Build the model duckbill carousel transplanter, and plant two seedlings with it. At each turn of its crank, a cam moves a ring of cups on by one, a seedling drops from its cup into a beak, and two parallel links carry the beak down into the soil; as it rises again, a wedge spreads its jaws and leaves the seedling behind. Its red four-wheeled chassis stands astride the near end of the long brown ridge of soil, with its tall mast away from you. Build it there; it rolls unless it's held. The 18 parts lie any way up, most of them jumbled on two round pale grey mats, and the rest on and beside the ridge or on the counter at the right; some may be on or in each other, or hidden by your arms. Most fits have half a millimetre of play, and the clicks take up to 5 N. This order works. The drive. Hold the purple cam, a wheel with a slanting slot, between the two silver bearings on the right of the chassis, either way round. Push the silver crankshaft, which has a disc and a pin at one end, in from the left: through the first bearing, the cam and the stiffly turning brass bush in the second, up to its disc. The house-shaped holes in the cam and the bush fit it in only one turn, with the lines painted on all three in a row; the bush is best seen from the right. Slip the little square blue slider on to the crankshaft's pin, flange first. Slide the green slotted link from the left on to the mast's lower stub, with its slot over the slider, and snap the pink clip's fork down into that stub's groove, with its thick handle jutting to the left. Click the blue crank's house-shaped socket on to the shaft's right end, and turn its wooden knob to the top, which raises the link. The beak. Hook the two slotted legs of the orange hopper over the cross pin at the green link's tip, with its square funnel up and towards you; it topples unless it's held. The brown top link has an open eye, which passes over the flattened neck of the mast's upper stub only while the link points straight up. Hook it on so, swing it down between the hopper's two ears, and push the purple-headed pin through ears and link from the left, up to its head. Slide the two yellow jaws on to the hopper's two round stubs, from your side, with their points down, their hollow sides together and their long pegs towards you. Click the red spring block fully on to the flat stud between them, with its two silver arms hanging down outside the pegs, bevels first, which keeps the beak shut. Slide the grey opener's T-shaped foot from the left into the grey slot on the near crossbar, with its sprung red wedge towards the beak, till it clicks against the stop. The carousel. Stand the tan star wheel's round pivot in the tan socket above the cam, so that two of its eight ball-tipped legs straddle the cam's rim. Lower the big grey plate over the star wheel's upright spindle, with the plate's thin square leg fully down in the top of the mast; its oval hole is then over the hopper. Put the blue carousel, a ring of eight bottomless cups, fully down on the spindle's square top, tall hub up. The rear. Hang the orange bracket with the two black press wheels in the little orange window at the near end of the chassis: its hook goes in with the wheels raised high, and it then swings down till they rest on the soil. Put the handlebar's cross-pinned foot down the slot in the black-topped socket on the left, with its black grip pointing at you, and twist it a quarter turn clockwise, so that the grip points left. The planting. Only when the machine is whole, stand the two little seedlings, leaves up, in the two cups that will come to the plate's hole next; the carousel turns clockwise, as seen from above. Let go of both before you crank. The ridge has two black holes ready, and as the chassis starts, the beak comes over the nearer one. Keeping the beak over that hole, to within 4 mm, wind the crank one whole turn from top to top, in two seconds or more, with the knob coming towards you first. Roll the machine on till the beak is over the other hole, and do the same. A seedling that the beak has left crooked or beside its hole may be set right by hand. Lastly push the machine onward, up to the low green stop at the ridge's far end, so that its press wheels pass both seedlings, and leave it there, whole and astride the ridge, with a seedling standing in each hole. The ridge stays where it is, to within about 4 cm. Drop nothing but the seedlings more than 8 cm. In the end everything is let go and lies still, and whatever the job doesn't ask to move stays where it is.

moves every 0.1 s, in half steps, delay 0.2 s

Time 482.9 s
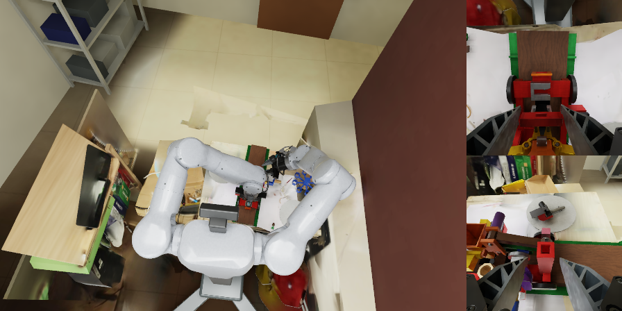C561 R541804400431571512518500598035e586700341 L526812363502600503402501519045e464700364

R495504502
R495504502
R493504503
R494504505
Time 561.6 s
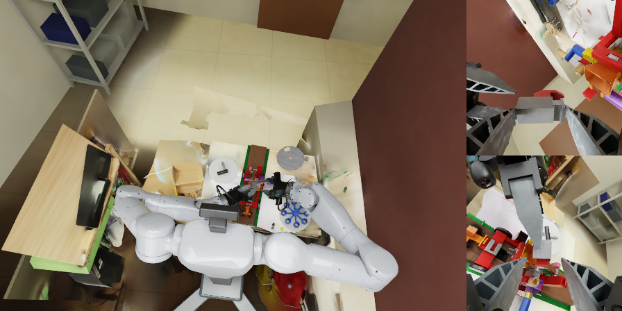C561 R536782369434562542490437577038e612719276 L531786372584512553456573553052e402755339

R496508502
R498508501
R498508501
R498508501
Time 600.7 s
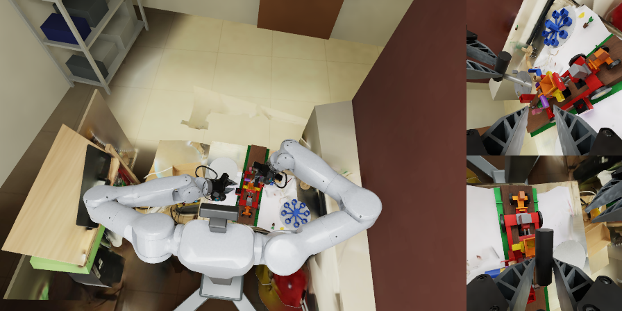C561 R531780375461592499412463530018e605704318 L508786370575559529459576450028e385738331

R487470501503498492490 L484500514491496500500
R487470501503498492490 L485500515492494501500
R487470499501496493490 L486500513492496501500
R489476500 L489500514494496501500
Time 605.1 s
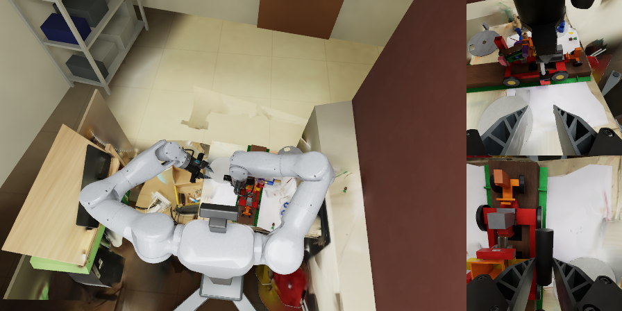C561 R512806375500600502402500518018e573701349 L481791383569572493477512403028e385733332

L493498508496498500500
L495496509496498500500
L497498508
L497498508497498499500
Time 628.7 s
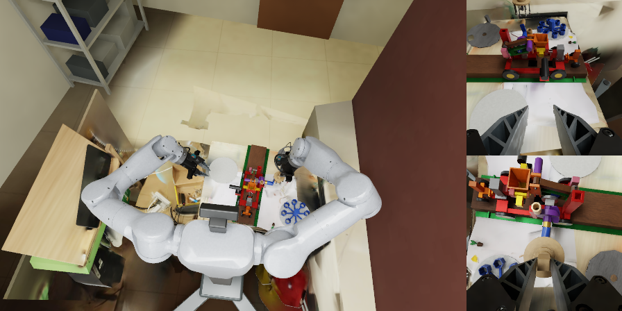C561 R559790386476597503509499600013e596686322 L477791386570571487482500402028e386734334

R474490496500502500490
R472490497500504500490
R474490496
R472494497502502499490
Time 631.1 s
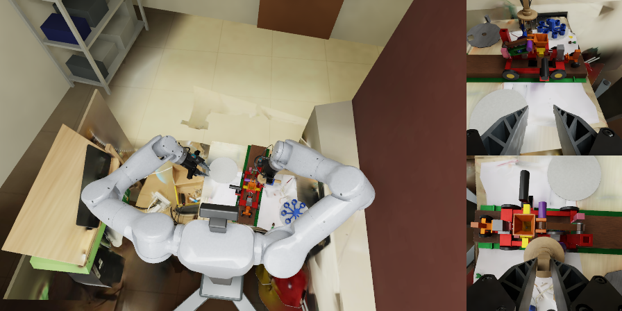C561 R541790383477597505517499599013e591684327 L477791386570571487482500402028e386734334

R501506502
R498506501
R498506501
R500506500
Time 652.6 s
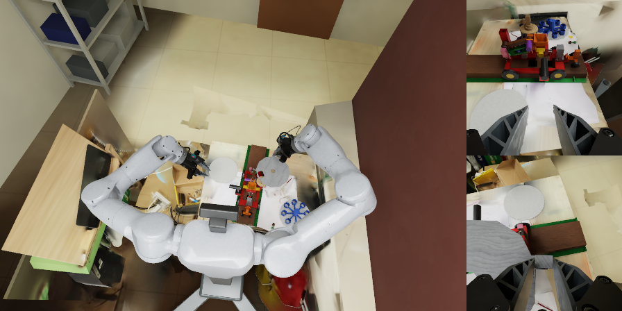C561 R553779408454586521538498592017e596692325 L477791386570571487482500402028e386734334

R470506496498486501490
R472512497500488500490
R476516495499490498490
R479516496497490499490
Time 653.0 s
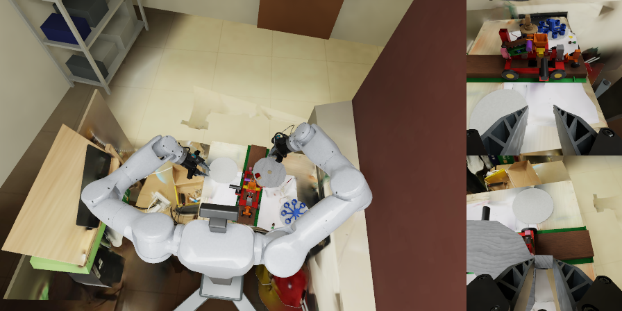C561 R547780408452586516529499596017e594692329 L477791386570571487482500402028e386734334

R481512497498490501490
R483512497500492500490
R485512496499494498490
R485512496497494499490
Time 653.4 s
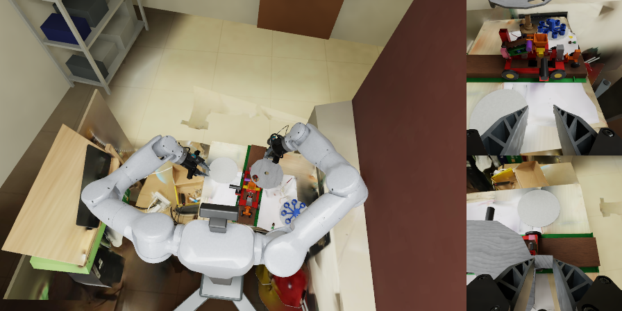C561 R543782407451586512523499597017e592692332 L477791386570571487482500402028e386734334

R486510498498494501490
R492506497
R497508497
R497512497
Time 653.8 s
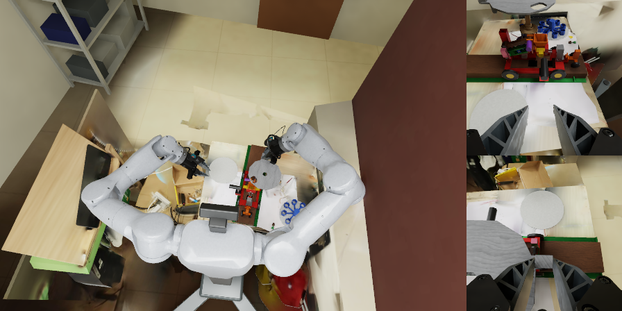C561 R540784407451586510520500598017e590693334 L477791386570571487482500402028e386734334

R497514497
R497512497
R497510497
R498510496
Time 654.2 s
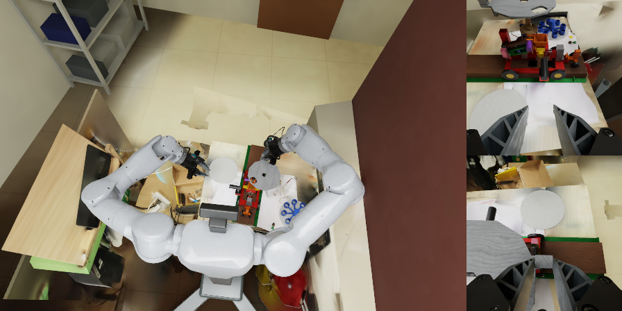C561 R539785406451586510519500598017e590694334 L477791386570571487482500402028e386734334

R498510496
R499510498
R499508498
R499508498
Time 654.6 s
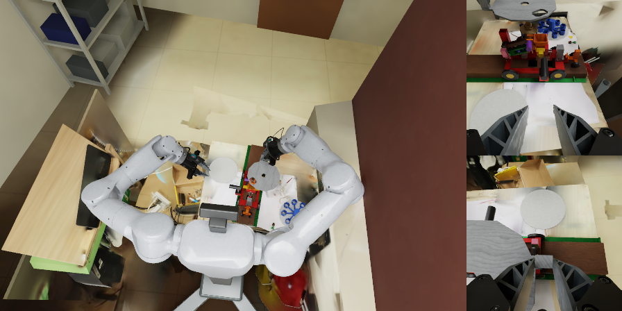C561 R539787406450586510519500598017e590694335 L477791386570571487482500402028e386734334

R499508498
R499508498
R499508498
R499508498
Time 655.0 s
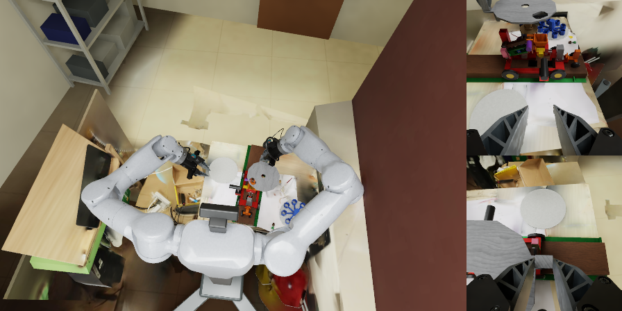C561 R539788406450586510519500598017e590695335 L477791386570571487482500402028e386734334

R499510498
R499510498
R499508498
R499506498
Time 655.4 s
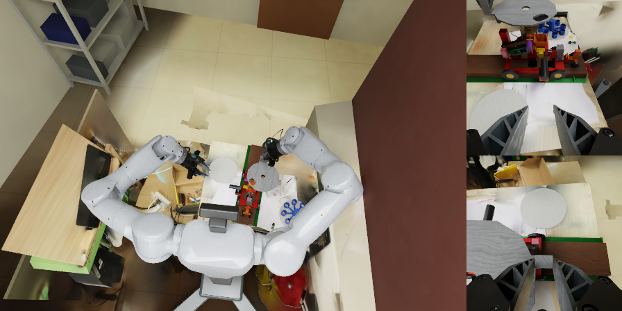C561 R538789406450586510519500598017e590695335 L477791386570571487482500402028e386734334

R499504498
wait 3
R502504499
R502506499
R502508499
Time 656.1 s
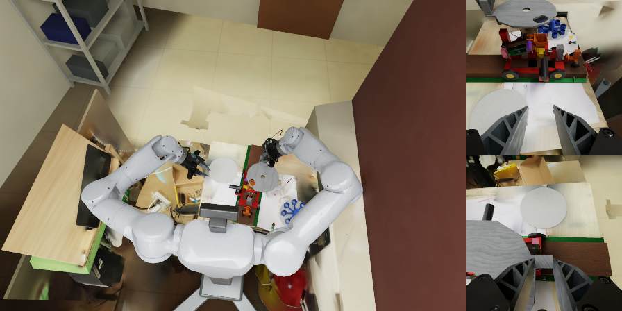C561 R538790406451586510519500598017e590696336 L477791386570571487482500402028e386734334

R503506501
R503506501
R503504501
hold
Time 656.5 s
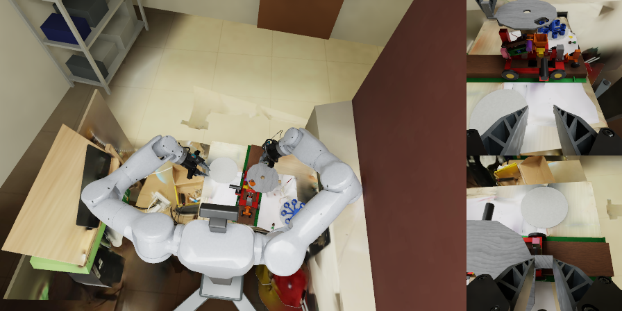C561 R538791406450586509519500598017e590696336 L477791386570571487482500402028e386734334

R503502501
R503506501
R502506499
R502506499
R500506500
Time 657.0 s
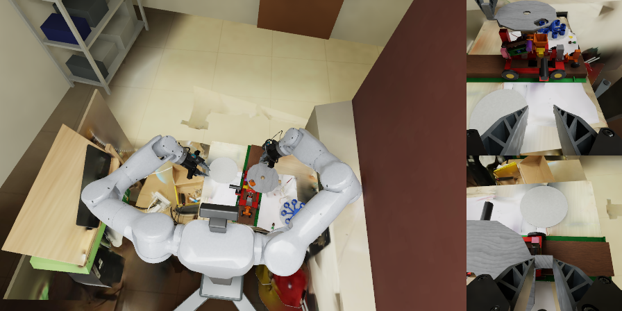C561 R538792406451586510519500598017e590696336 L477791386570571487482500402028e386734334

R500508500
R500506500
R500506500
R500506500
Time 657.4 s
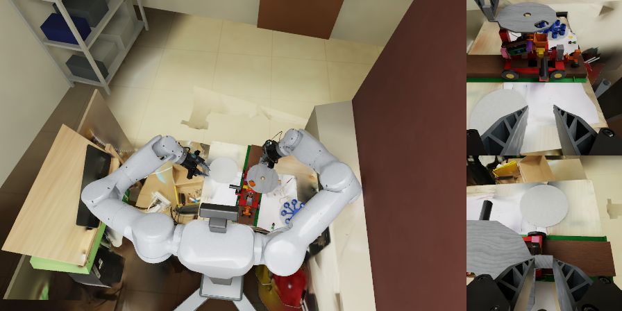C561 R538793406451586509519500598017e590697336 L477791386570571487482500402028e386734334

R502506499
R503506501
R501508502
R500508500
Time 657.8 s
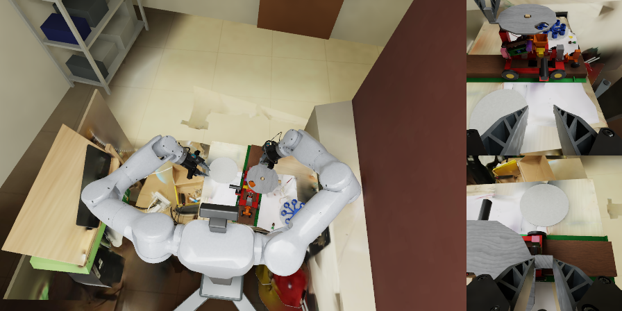C561 R538794406451586509519500598017e589698337 L477791386570571487482500402028e386734334

R500506500
R500506500
R500506500
R500506500
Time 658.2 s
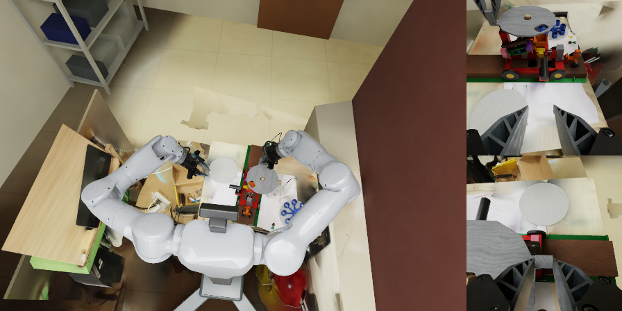C561 R538795406451586510519500598017e589698337 L477791386570571487482500402028e386734334

R500506500
R500506500
R500506500
R500506500
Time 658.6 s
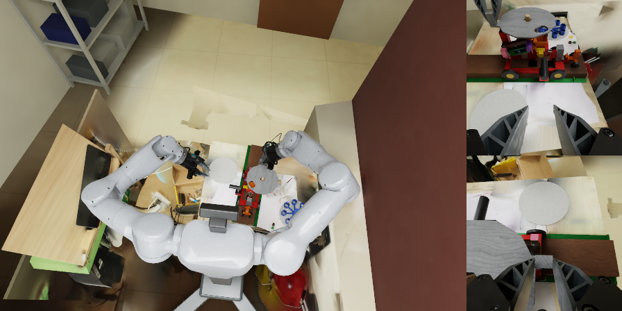C561 R538796406451586510519500598017e589699337 L477791386570571487482500402028e386734334

R500506500
R500506500
R500506500
R500506500
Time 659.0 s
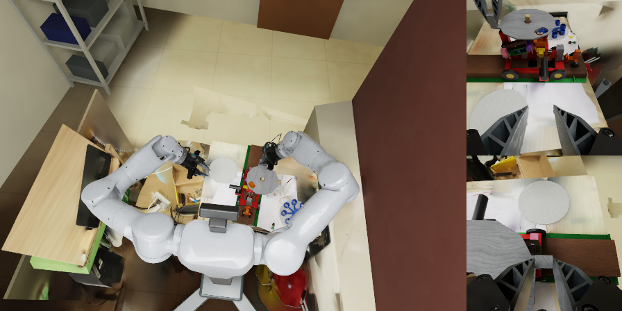C561 R538797406451586510519500598017e589699338 L477791386570571487482500402028e386734334

R500504500
R500504500
R500506500
R500508500
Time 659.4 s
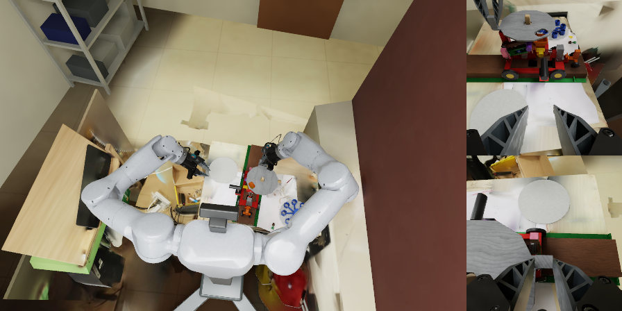C561 R538798406451586510519500598017e589700338 L477791386570571487482500402028e386734334

R500506500
R500506500
R500506500
R500506500499498498490
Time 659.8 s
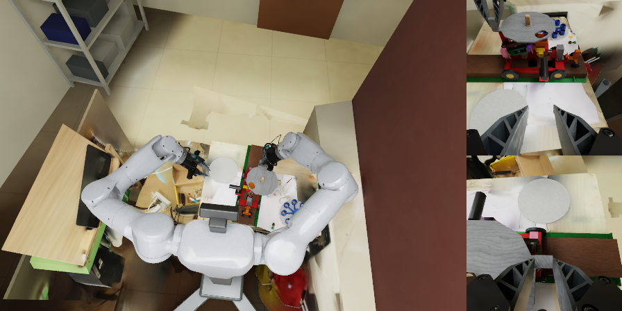C561 R538799406451586510519500598017e589700338 L477791386570571487482500402028e386734334

R500500500500500500490
R500500500
hold
hold
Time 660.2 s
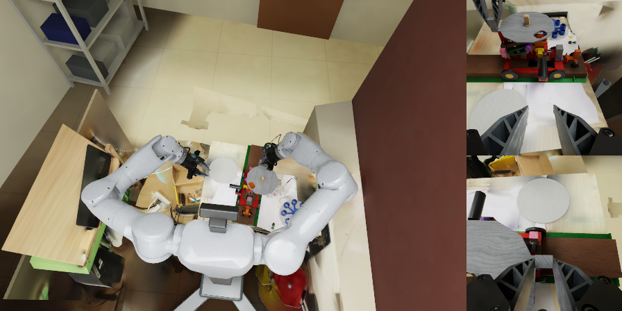C561 R538800406451587510519500598017e588700339 L477791386570571487482500402028e386734334

hold
R499500498500500500514
R499500498500500500513
R500500500500500500510
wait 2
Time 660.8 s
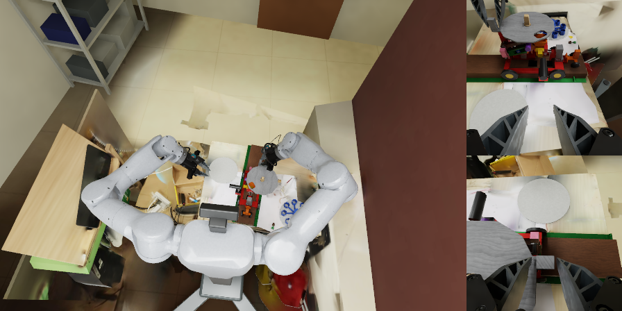C561 R538800406451586510519500598028e588700338 L477791386570571487482500402028e386734334

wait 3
R513496499
R524494496
R531492495
R527492497
R525492493
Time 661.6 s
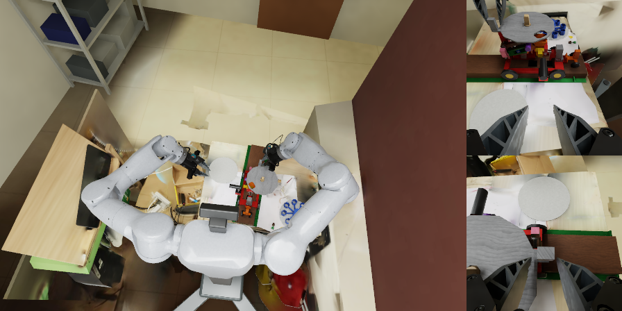C561 R541799405451586509519500598028e590700337 L477791386570571487482500402028e386734334

R526492490
R527492486499498498500
R527492486
R525492487
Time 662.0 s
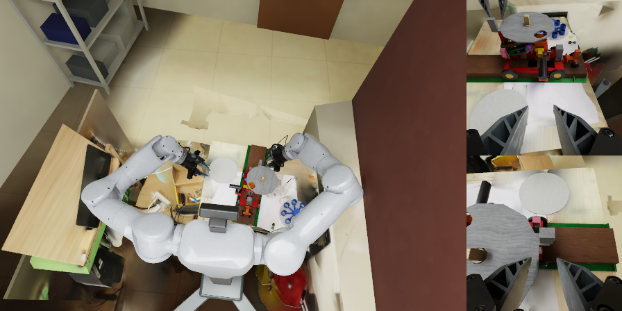C561 R546798404451587509519500598028e592700335 L477791386570571487482500402028e386734334

R527492486
R517494490499498498500
R515496485
R514498478501498497500
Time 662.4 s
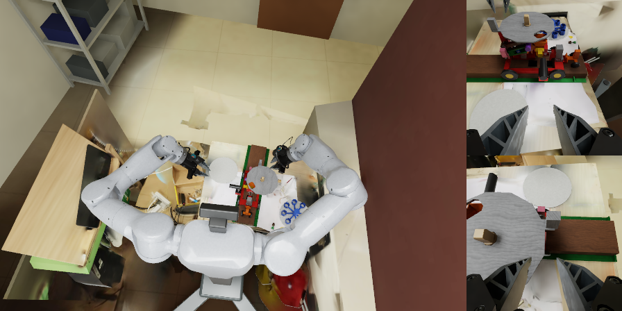C561 R551797401452587509518500598028e594698332 L477791386570571487482500402028e386734334

R517498475500498496500
R518498477
R519498478501498497500
R518498477500498496500
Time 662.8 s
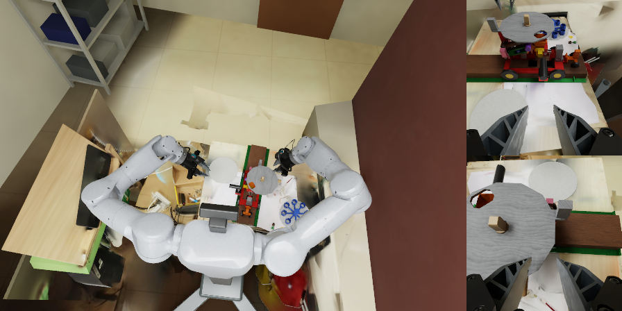C561 R555797397454588508516500599028e596697329 L477791386570571487482500402028e386734334

R516496477501496497500
R511498484
R512500484499498498514
R514502478498498496514
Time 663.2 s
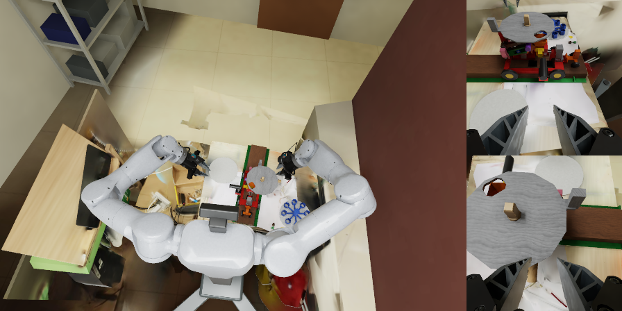C561 R558797393456589507514499599028e599696325 L477791386570571487482500402028e386734334

R516502477500498496508
R518504477
R516504477501498497500
R518504477
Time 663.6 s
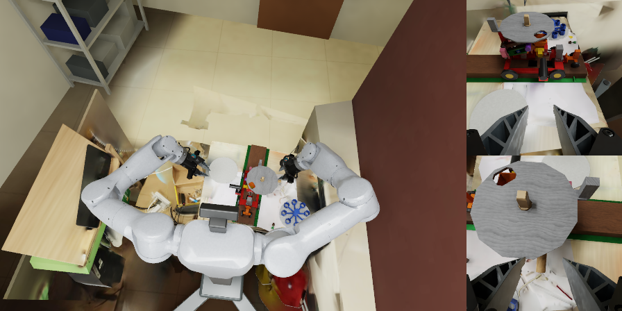C561 R561798388458590506513499599041e600696322 L477791386570571487482500402028e386734334

R516502477499498498500
R511500484
R508502483499498498500
R513506479500496496500
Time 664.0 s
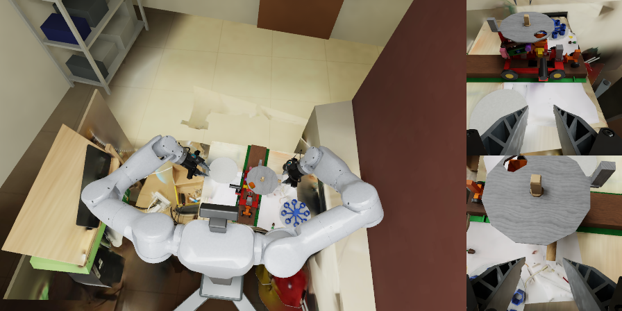C561 R565799384459591506512499599041e602696318 L477791386570571487482500402028e386734334

R516508477
R516508477501498497500
R516508477
R514506478499498498500
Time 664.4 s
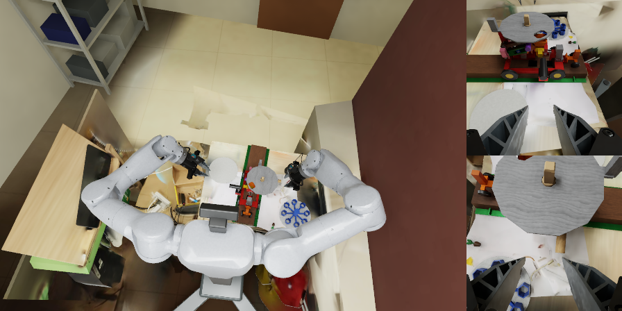C561 R568800380462592504510499600041e604696315 L477791386570571487482500402028e386734334

R514506478500498496500e503494488
R509504485
R509504485
R514508483499498498500
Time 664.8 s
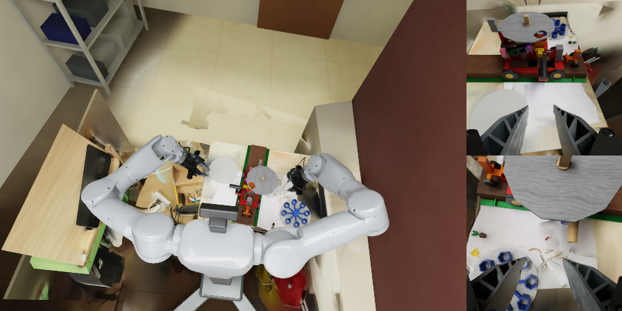C561 R571802375464593504509499600041e605696312 L477791386570571487482500402028e386734334

R514512478499496498500
R514512478
R514512478501498497500
R514510478500498496500
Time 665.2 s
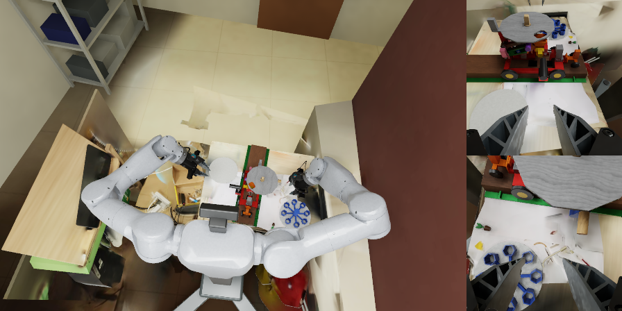C561 R574804372465594503507499600041e606696310 L477791386570571487482500402028e386734334

R513510479
R510506487
R509508485499498498500
R510512483
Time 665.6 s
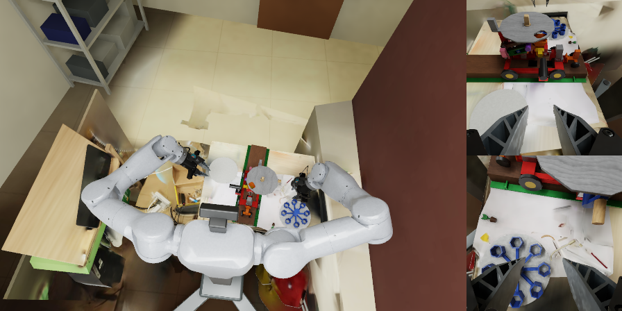C561 R577806367467594502506499600041e607697307 L477791386570571487482500402028e386734334

R511514480501498497500
R513514481
R513514481499498498500
R513514481
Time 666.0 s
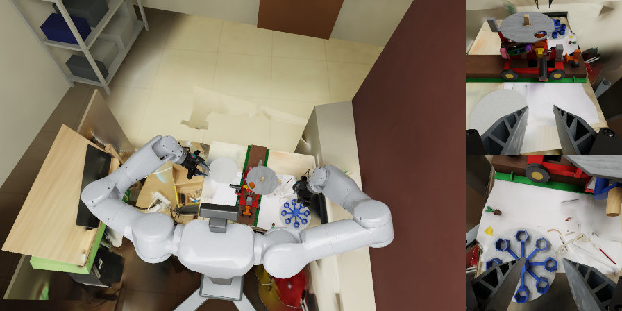C561 R580809364469595502504499600041e608698304 L477791386570571487482500402028e386734334

R512512482501498497500
R510510487
R506508489501498497500
R508510490
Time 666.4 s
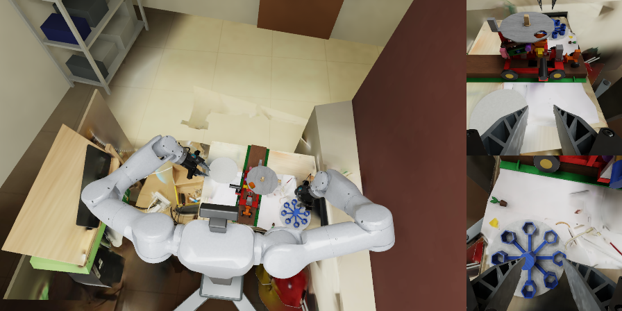C561 R582812360471596501503500600041e609699302 L477791386570571487482500402028e386734334

R506510489
R507510490
R507508490500498500500
R507506492
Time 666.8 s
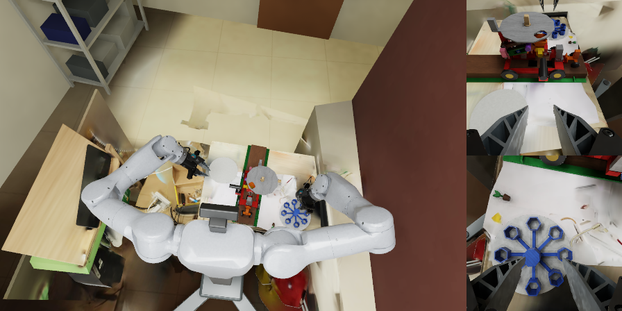C561 R584814358472596501502500600041e610700301 L477791386570571487482500402028e386734334

R506506493
R505506496501500497500
R505506496
R504504494
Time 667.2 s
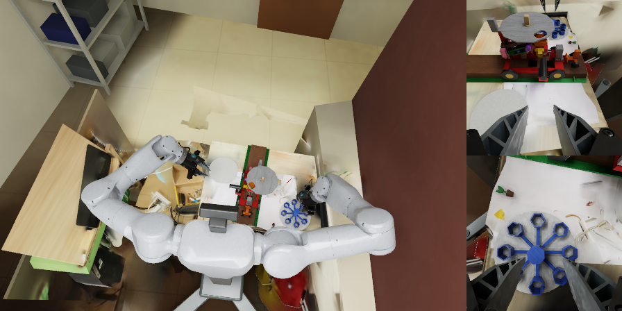C561 R585816356473596501501500600041e610700300 L477791386570571487482500402028e386734334

R504504494
R501504497
R501502497
R502504495499498498500
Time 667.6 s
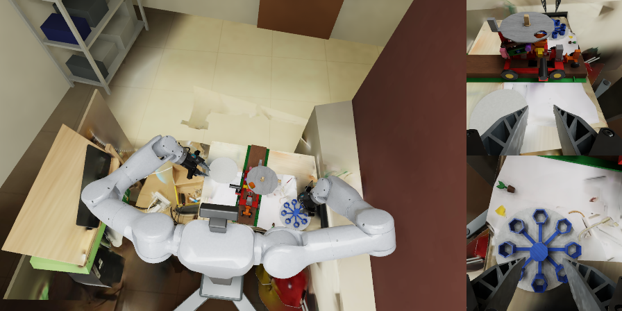C561 R586817355473596501501500600041e610700299 L477791386570571487482500402028e386734334

R502504495
R500504496
R501504497
R502504495
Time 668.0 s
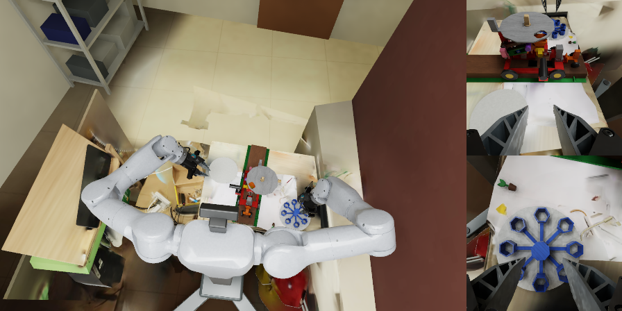C561 R587817354474597501501500600041e610701299 L477791386570571487482500402028e386734334

R502504495
R503502497
R503502497
R503502497
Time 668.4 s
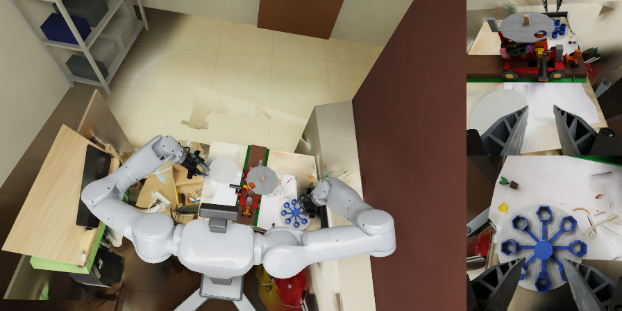C561 R587818353474597500501500600041e610701299 L477791386570571487482500402028e386734334

R502502499
hold
hold
hold
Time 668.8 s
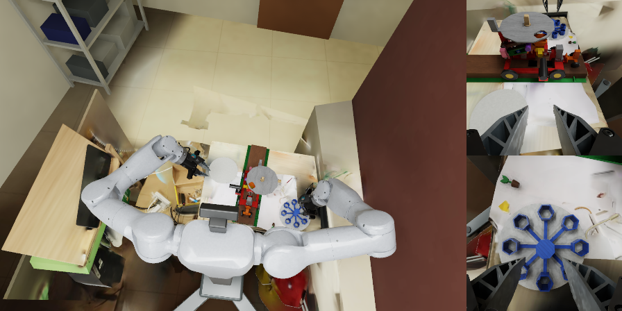C561 R588818352474597500501500600041e610701299 L477791386570571487482500402028e386734334

hold
R498510501
R496516500
R494520496
R495518498
R497516497
R499510498
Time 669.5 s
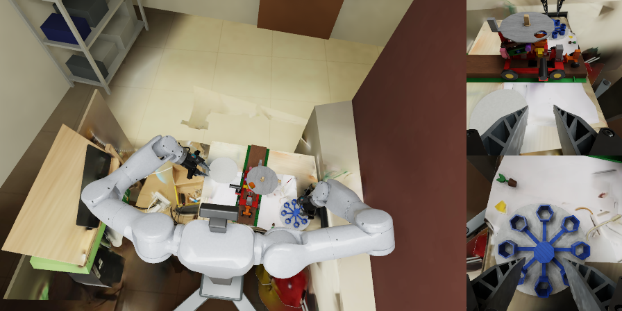C561 R587821353474597501501499600041e610702300 L477791386570571487482500402028e386734334

R499510498
R498510501
R497510499
R497510499
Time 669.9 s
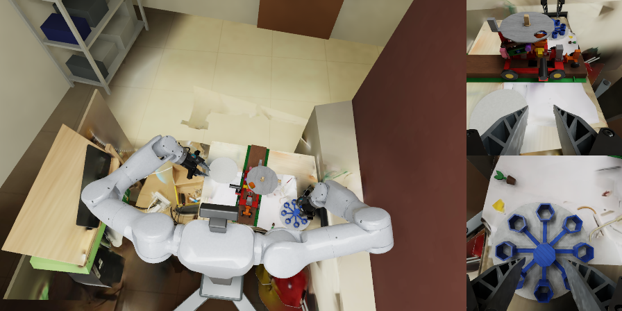C561 R586823353474597501501499600041e610703302 L477791386570571487482500402028e386734334

R497510499
R497508499
R498506501
R498506501
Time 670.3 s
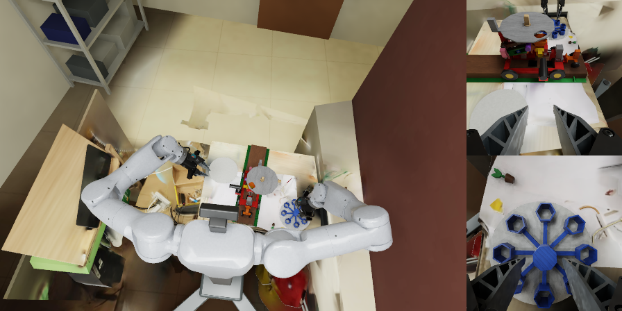C561 R586826353474597501501500600041e610704303 L477791386570571487482500402028e386734334

R498506501
R497506499
hold
R498504501
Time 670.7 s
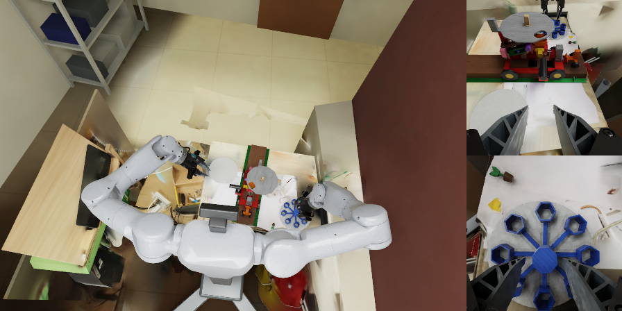C561 R586827353474597501501500600041e610704304 L477791386570571487482500402028e386734334

R498504501
R498504501
R498504501
R498506501
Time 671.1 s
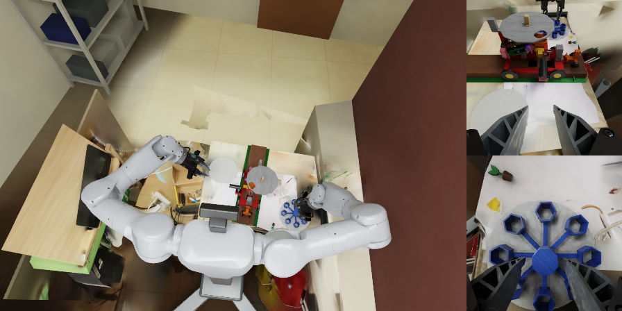C561 R585828352474597500501500600041e610705305 L477791386570571487482500402028e386734334

R497506499
R497504499
R496502502
hold
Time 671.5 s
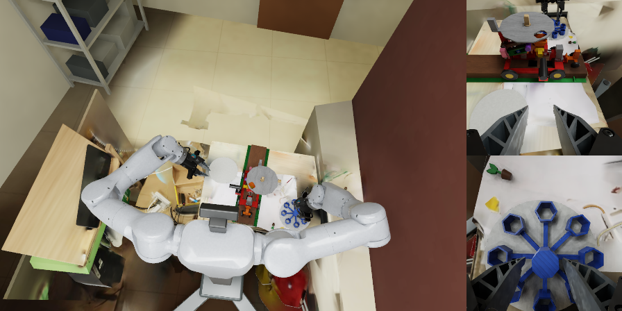C561 R585829352474597500501500600041e609705306 L477791386570571487482500402028e386734334

hold
R500500500500498500460
R501500502500498500460
R500500500499500498473
